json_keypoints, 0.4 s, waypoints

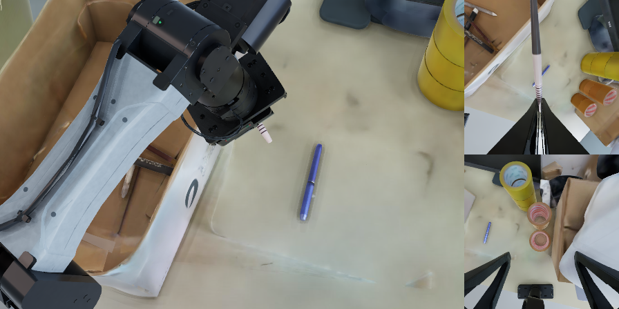R 274 -352 310, 50 1 -87, 0 -100 -1, 98. L 332 59 239, 22 -17 -96, 48 -83 26, 7. Camera 0 -1 855, 41 12 -90, 5 -99 -11
{"right": {"points": [213.9, -352.5, 414.1, 273.8, -292.9, 310.5, 273.4, -410.9, 309.6]}, "left": {"points": [305.2, 79.6, 354.2, 338.1, 47.6, 242.5, 325.2, 69.7, 235.5]}}

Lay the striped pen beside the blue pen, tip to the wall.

{"right": {"points": [213.8, -352.4, 414.2, 273.7, -292.7, 310.6, 273.3, -410.9, 309.6]}, "left": {"points": [309.2, -7.4, 247.1, 308.3, -31.9, 129.2, 308.0, -12.0, 126.8]}}
